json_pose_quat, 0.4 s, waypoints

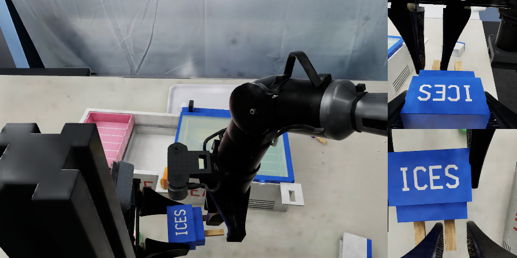R 160 -67 137, 2 23 -97, 99 11 5, 21. L 136 -15 128, 14 -95 -27, -99 -13 -4, 63. Camera -157 -48 592, 75 2 -66, 3 -100 0
{"right": {"position": [0.160, -0.067, 0.137], "rotation": [0.071, -0.660, -0.742, -0.094], "gripper": 0.021}, "left": {"position": [0.136, -0.015, 0.128], "rotation": [0.387, 0.592, -0.534, 0.463], "gripper": 0.063}}

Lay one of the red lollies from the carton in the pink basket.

{"right": {"position": [0.157, -0.070, 0.133], "rotation": [0.069, -0.656, -0.746, -0.089], "gripper": 0.000}, "left": {"position": [0.136, -0.015, 0.127], "rotation": [0.389, 0.592, -0.534, 0.462], "gripper": 0.023}}
